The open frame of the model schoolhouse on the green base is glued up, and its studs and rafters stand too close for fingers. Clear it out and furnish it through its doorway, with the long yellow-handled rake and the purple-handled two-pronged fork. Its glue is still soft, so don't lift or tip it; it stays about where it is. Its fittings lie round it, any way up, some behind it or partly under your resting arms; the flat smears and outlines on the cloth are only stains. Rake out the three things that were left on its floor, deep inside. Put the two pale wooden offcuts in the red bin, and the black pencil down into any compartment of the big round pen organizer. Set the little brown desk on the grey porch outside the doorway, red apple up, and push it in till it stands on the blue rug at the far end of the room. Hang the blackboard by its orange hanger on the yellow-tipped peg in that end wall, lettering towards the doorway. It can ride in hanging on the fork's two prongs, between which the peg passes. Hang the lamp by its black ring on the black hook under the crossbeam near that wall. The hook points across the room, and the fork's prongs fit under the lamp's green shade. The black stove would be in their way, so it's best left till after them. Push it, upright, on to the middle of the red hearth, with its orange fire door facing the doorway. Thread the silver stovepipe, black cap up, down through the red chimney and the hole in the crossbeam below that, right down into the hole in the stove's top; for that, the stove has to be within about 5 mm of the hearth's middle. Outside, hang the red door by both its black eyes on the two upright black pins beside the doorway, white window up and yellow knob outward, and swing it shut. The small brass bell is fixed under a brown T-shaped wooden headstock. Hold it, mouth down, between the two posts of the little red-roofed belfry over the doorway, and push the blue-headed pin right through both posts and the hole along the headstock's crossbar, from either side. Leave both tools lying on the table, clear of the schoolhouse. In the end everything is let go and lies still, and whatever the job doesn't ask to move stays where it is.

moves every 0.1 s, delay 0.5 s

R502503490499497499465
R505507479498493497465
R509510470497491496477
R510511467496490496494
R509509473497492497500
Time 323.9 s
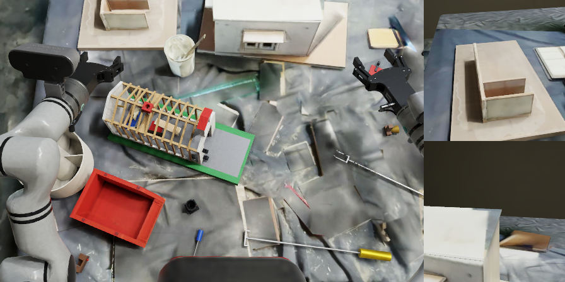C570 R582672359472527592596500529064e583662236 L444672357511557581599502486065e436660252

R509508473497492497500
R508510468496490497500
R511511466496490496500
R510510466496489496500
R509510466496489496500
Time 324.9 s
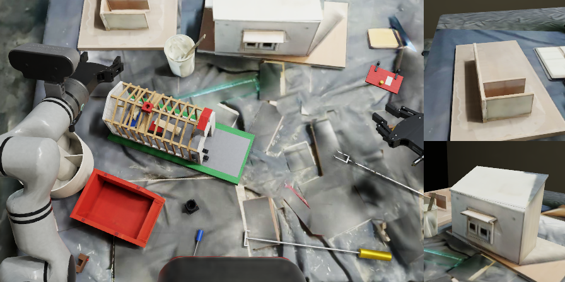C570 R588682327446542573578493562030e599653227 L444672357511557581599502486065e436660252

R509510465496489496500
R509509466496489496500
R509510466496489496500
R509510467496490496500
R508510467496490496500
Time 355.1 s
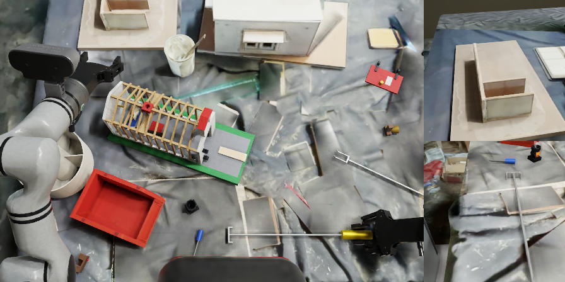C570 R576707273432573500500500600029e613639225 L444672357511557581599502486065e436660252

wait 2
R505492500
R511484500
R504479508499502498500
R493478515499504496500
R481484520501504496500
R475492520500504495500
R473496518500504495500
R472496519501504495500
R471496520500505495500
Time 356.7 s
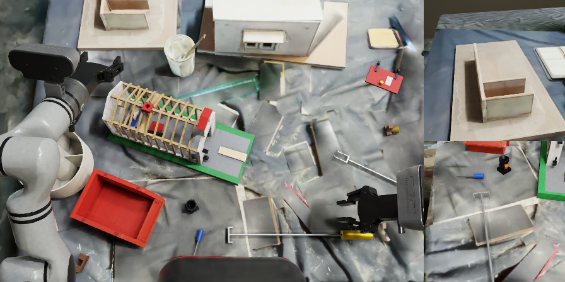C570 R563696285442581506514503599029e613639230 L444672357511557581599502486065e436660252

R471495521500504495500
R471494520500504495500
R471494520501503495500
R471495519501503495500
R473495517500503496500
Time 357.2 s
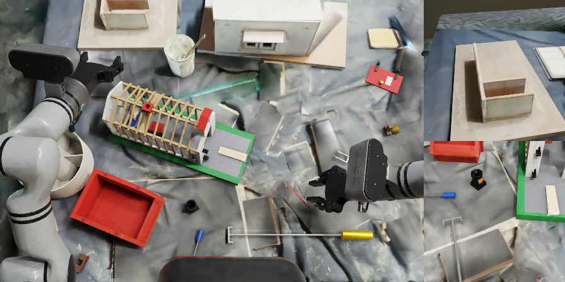C570 R549694295450586509523503597029e609641242 L444672357511557581599502486065e436660252

R483496511
R487497509500502498500
R487498509500503497500
R486497508500501498500
R489498507500501498500
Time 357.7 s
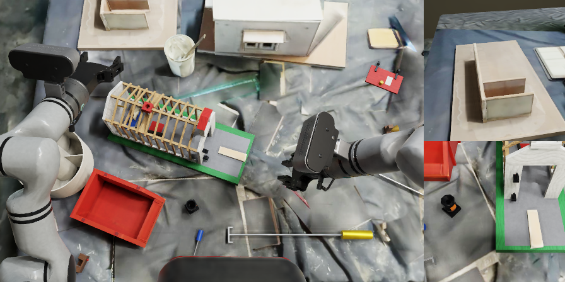C570 R534692305458590512532502595029e601640259 L444672357511557581599502486065e436660252

R491499506
R492499504500501499500
R494499504
R494499504500501499500
R494499504
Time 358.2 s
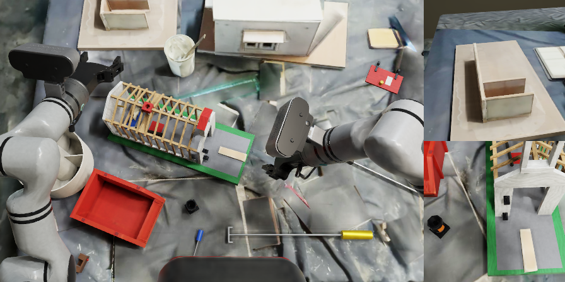C570 R528691309462592514535501594029e595639266 L444672357511557581599502486065e436660252

R494499503500501499500
R497500502
hold
hold
hold
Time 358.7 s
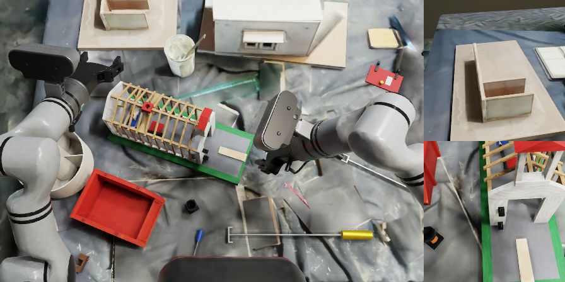C570 R526690311464592514537500593029e592638269 L444672357511557581599502486065e436660252

R493505502500499500500
R486511505500498500500
R480515506500497500500
R479515507500497500500
R483511505
R487510504500499501500
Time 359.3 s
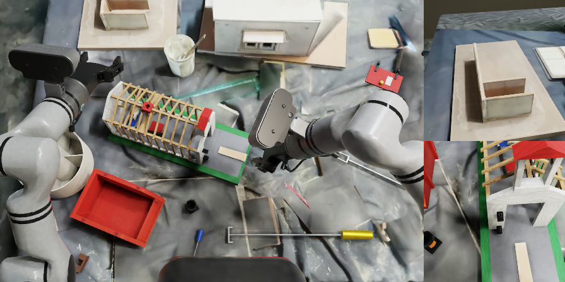C570 R523692312465592514537500593029e589639271 L444672357511557581599502486065e436660252

R490510503
R491509503500499500500
R492506502
R494505502
R496506502
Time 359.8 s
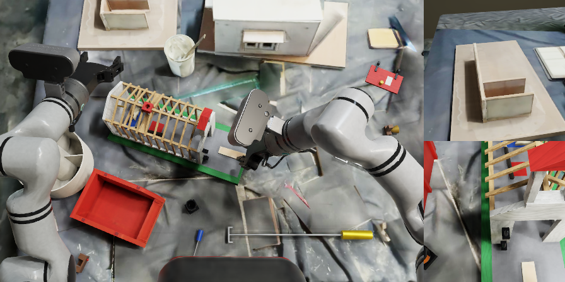C570 R516698315464592513534500594029e583640273 L444672357511557581599502486065e436660252

R496507501
R496506501
R496506501
R498503501
hold
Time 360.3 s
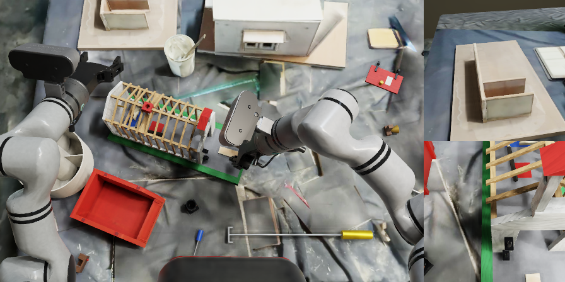C570 R513702316464593513533500594029e580642273 L444672357511557581599502486065e436660252

hold
hold
R500501500
R500502500
R500504500
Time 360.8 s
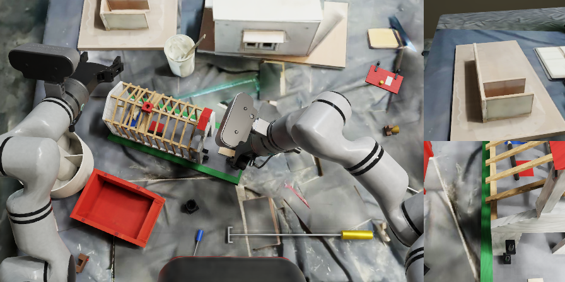C570 R512704316464592513533500594029e579643273 L444672357511557581599502486065e436660252

R500504500
R500504500
R500504500
R501504499
R500500500
hold
R500499500
hold
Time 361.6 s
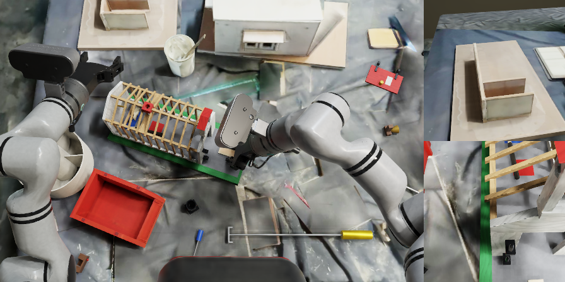C570 R511706317464592513533500594029e579643272 L444672357511557581599502486065e436660252

R500500500500500500493
R500501499500500500493
R501501499500500500495
hold
hold
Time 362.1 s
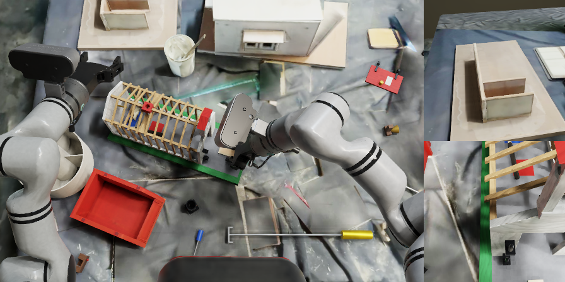C570 R511705317464592513533500594028e579643273 L444672357511557581599502486065e436660252

hold
hold
hold
R500500501500500500478
R500500501500500500478
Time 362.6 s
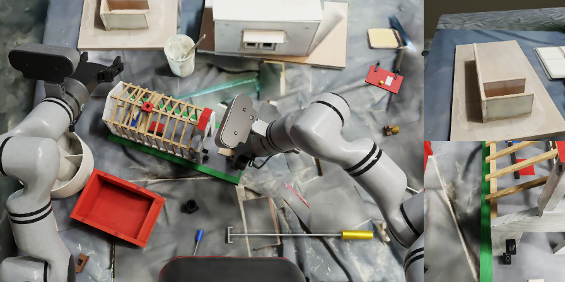C570 R511706316464592513533500594022e579643272 L444672357511557581599502486065e436660252

R500500500500500500484
R500500500500500500484
R500500500500500500484
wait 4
R500491500
R501481499
R507485487501494501490
R514494474500489500490
R519503467499489499490
R517505468500488500490
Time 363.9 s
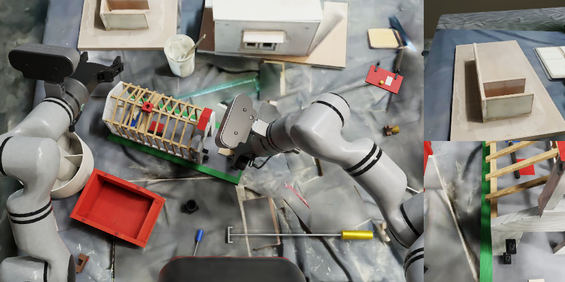C570 R512705316464593512533500594017e580643272 L444672357511557581599502486065e436660252

R516506473499490500490
R515505476499492500490
R513504477499492500490
R511504479499493500490
R507503489500496500490
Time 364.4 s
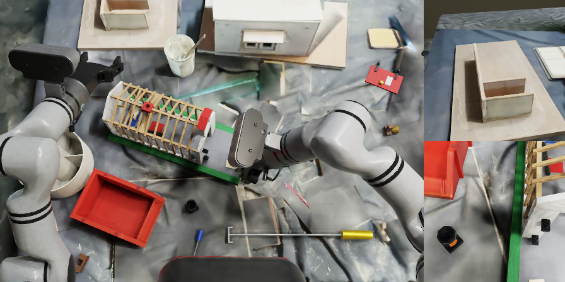C570 R517701304462592507515499599017e586643269 L444672357511557581599502486065e436660252

R505506492500498499490
R504508493500498500490
R503508493500497500490
R502507495
R501506498
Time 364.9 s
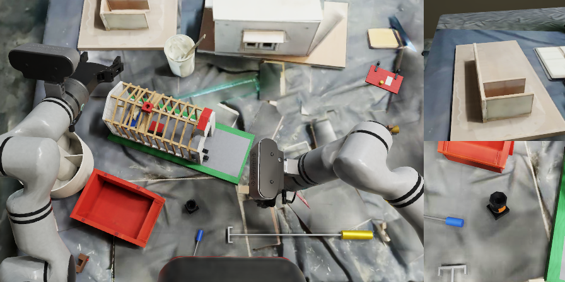C570 R523703295461592501502500600017e593645262 L444672357511557581599502486065e436660252

R499506499
R499507499
R499508499
R500506499
R499503499
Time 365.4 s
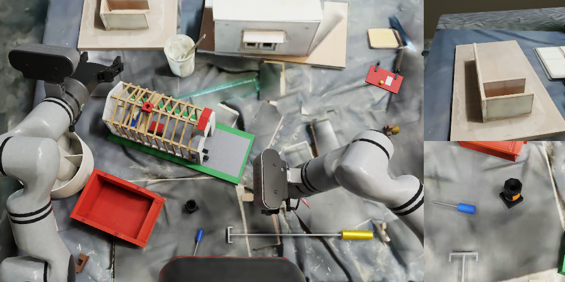C570 R524707292462592500499499600017e594646259 L444672357511557581599502486065e436660252

hold
hold
hold
R500501499499500500514
R500501499499500500514
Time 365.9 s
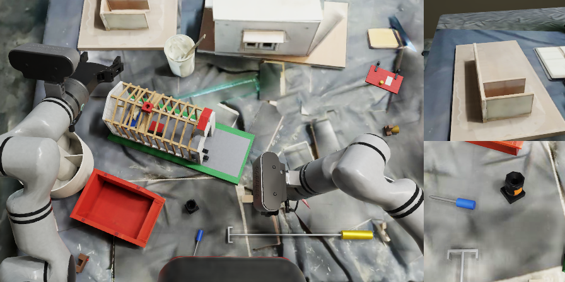C570 R524710292462592500499499600017e594647258 L444672357511557581599502486065e436660252

R499500499500500500511
hold
hold
hold
hold
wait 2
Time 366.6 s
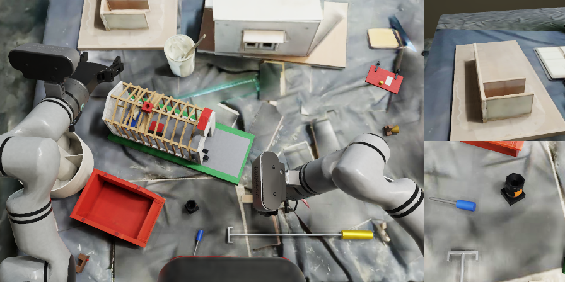C570 R524710292462592500499499600029e594647259 L444672357511557581599502486065e435659252

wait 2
R504491499 L505497495498503502465
R507481499 L510494491497507504465
R518478499500500502500 L516489488496511506476e474487512
R527480496500500503500 L517488484494512507493e471482516
R523489495 L508490490496508506500
R523496493500500503500 L511491490497507505500
R530499492500499505500 L517492485495510505500
R537501491499502505500 L519490485495511506500
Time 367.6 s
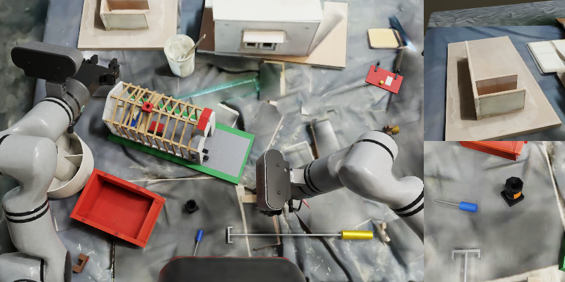C570 R528703291460591500499500600029e598645256 L450670353516563576597506475030e432657255

R535501490499502505500 L519490484496510506500
R535501489499501505500 L522490482496511506500
R535500490499501505500 L522491482495511506500
R535500491499502505500 L523491481495511506500
R535501490499502506500 L525491480495511506500e499479519
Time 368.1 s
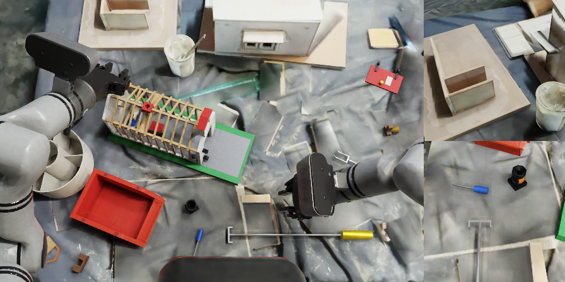C570 R541700288454589500498499600029e606642247 L456666346521570568591511460029e426650262

R534501489499501505500 L525491480495511506500e499477518
R534500489499501505500 L523491480496511506500
R534499490499501506500 L525492479495511506500
R534500491499501505500 L526493479495511506500
R533499491499501505500 L526493479495511506500e504473516
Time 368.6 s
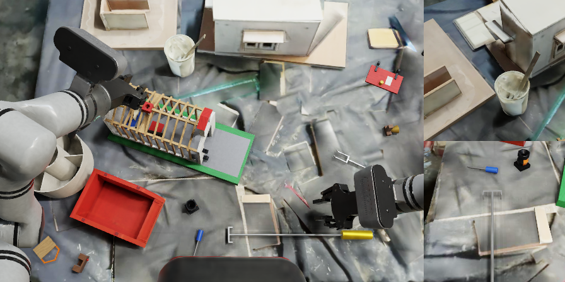C570 R561701283444583500498499600029e613638233 L469662335526579555579516441029e428641272

R534499491499501505500 L526495478495511506500e503471515
R533499491499501505500 L523494480496511506500
R533498492500501506500 L523498480495511506500
R533498493500501506500 L524503479495511506500
R532498494499501505500 L524505479495511506500e510480508
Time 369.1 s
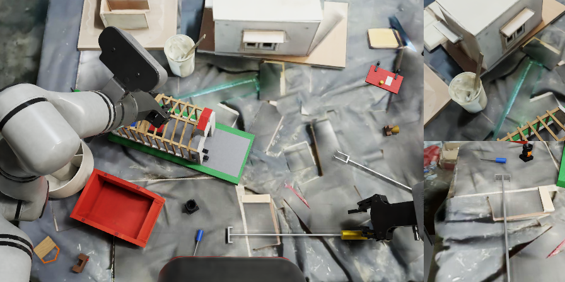C570 R579701278436577500498499600029e616634230 L482659323526587542564516425029e433631281

R518498498 L525510478494512506500e508479507
R504497502 L523512481495512506500
L520512483496510506500
L519517482495510505500
L520522482495511506500e511492502
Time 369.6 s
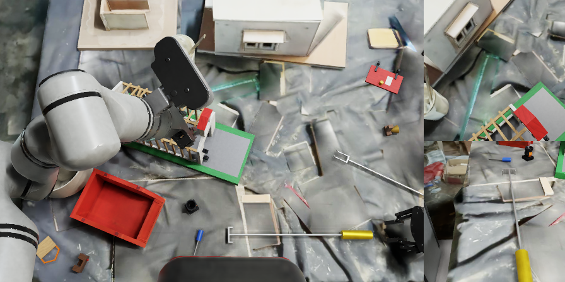C570 R595701273429571500500500600029e618631235 L494660312523593528546515413029e440622285

L519524481495510506500e512491502
L517523485495510505500
L516528484495510505500
L516528484495509505500
L512519489497507504500
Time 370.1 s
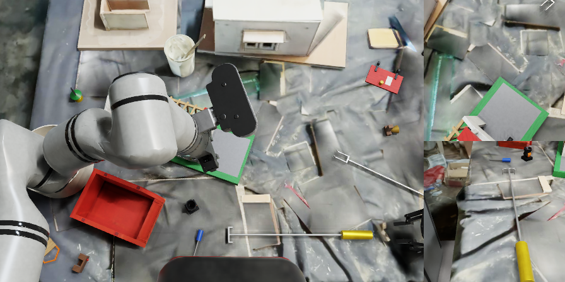C570 R596701273429571500500500600029e618629239 L503669304517597517529511405029e446619287

L510515491498505503500
L509515492498505503500
L509515492497505502500
L508512493498504502500
L506509495499503502500
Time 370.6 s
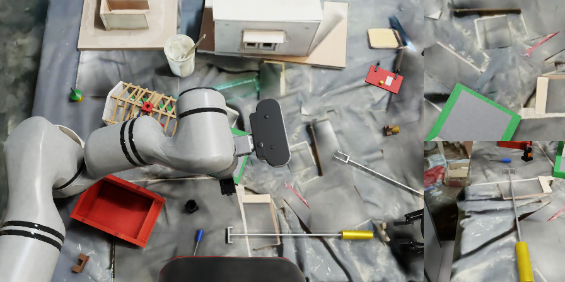C570 R596701273429571500500500600029e618629239 L510681297510599507513505401029e453620286

L505507496499503501500e505496500
L504506497499502501500e503495501
L503505497499502501500
L503505497499502501500
L504506496499502501500
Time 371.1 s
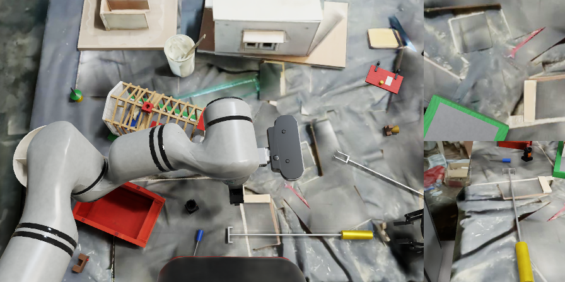C570 R596701273429571500500500600029e618629239 L514688293506600502505502400029e459621285

L503504497
L502502498
hold
hold
hold
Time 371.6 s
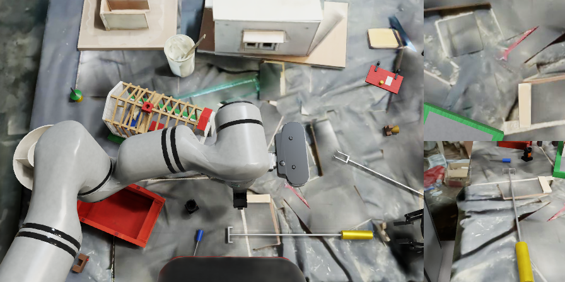C570 R596701273429571500500500600029e618629239 L515690292505600500502500400029e461620285

hold
L505508500
L511516500
L516522499500499500500
L517522499
L513517498
L509514498e509496498
L507513499e507494499
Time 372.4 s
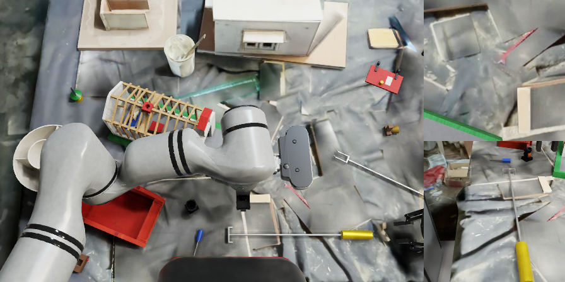C570 R596701273429571500500500600029e618629239 L518694292505600500502500400029e463621284

L507510501
L505509500500499500500
L503505498
L501505499
L501506500e502494501
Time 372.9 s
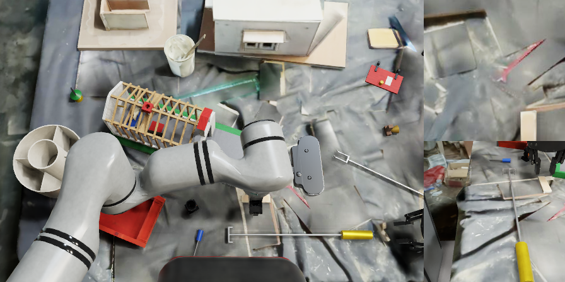C570 R596701273429571500500500600029e618629239 L524703291504600500503500400029e468623282

L501508500e502494501
L501505502
L500506501
L500504499
L500502499
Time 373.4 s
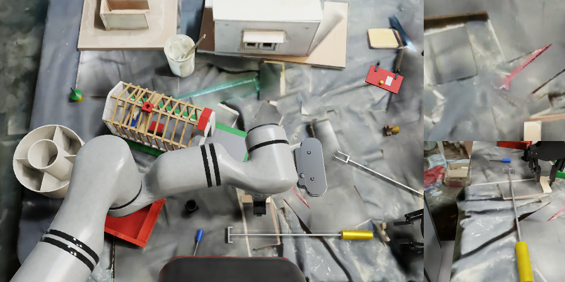C570 R596701273429571500500500600029e618629239 L525707291504600500503500400029e470623281

Le501496501
Le501495501
hold
hold
hold
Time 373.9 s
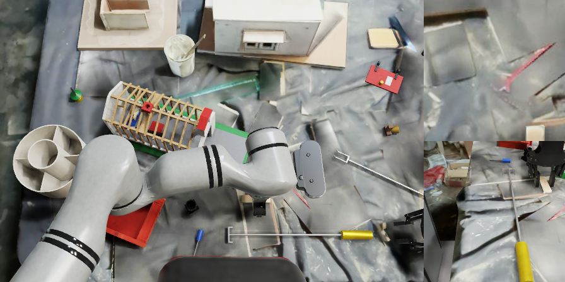C570 R596701273429571500500500600029e618629239 L525709292504600501504500400029e470622281

L499501500
L499503500
L500504500
L500504499
L500504498e502495501
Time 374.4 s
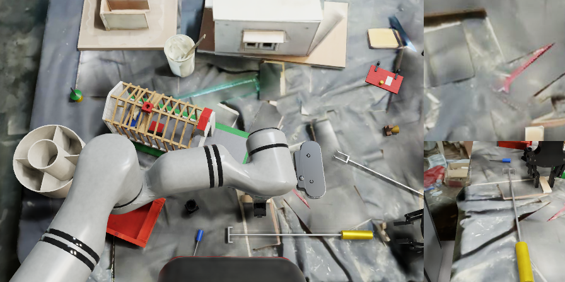C570 R596701273429571500500500600029e618629239 L525710292504600501504501400029e470621281

L500504499e502493501
L500500500
hold
L500499500
hold
L500500500500500500493
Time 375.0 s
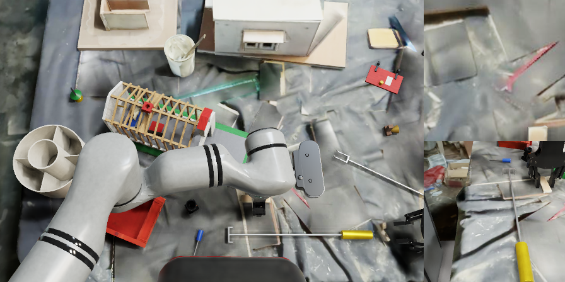C570 R596701273429571500500500600029e618629239 L525710292505600501504501400028e470620282

L500501500500500500493
L500501500500500500495
hold
hold
hold
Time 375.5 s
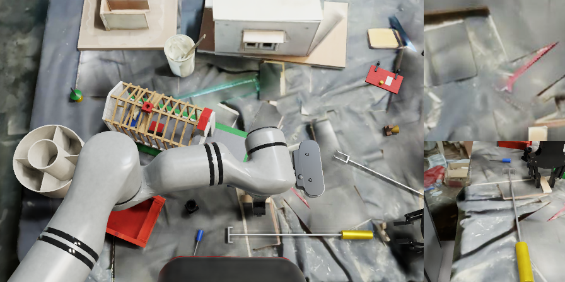C570 R596701273429571500500500600029e618629239 L525710292505600500504500400026e471619282

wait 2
L500500500500500500478
L500500500500500500478
L500500500500500500484
L500500500500500500484
L500500500500500500484
hold
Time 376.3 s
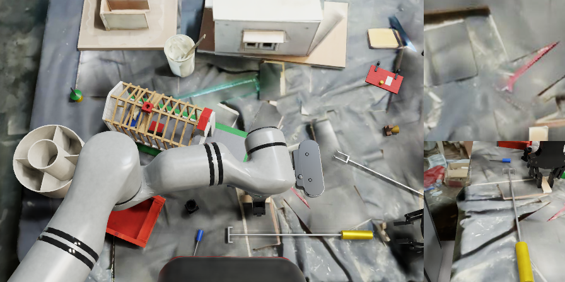C570 R596701273429571500500500600029e618629239 L525710292505600500504500400017e470619282

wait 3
L499490500
L499479500
L488472503500497500490
L476470505500494500490
L468475508500492500490
L467480508500492500490
L467483506499492500490
L480490504499495499490
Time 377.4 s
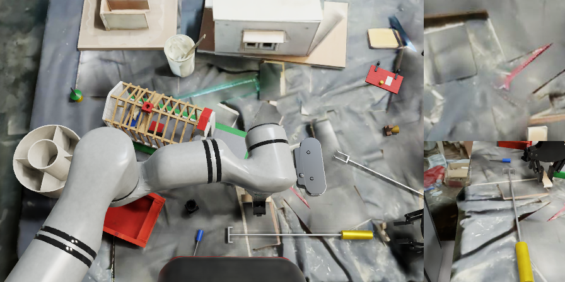C570 R596701273429571500500500600029e618629239 L524704291505600500505500400017e467616284

L478493502500495500490
L471492499500493500490
L464491501500492500490
L477494501500495500490
L477496499500494500490
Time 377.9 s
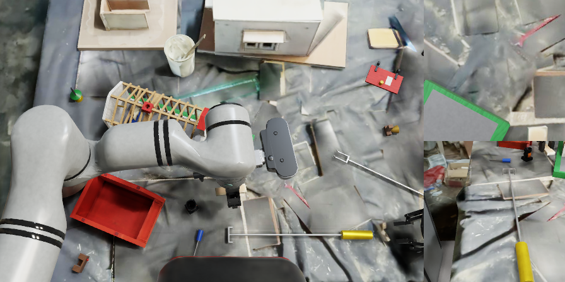C570 R596701273429571500500500600029e618629239 L508694294505600500518499402017e451611288

L470495496500493500490
L462495498500492500490
L477497499500495500490
L477498498500495500490e479505494
L470497495501494500490e471505490
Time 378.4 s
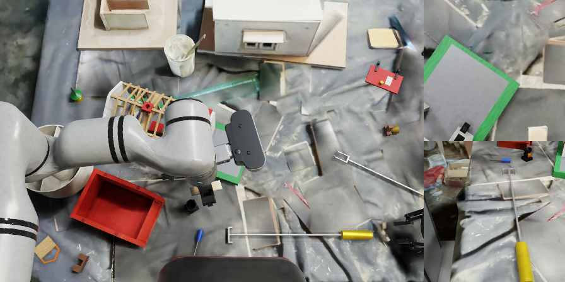C570 R596701273429571500500500600029e618629239 L495691293505600500528499404017e438611288

L461498496501492501490
L476499499501495500490
L476499498500494500490
L470497496500492500490
L462497495500491501490
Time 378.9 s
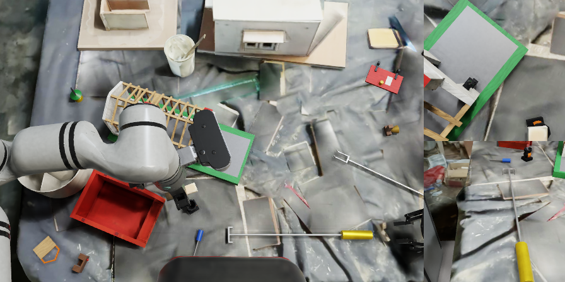C570 R596701273429571500500500600029e618629239 L480689291505600501538499407017e425611285

L477499497500495501490
L477499496500493500490
L470498493501490500490
L465498493501489501490
L476509494500491500490
